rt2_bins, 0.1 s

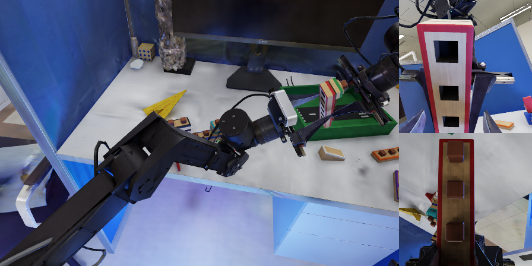R 380 -297 185, 16 51 -85, -89 -30 -34, 31. L 357 -259 208, 8 -86 50, -90 -28 -34, 53. Camera -57 8 536, 71 -2 -71, 0 -100 3

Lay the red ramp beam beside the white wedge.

0 128 128 128 128 128 128 255 132 136 131 131 131 131 99
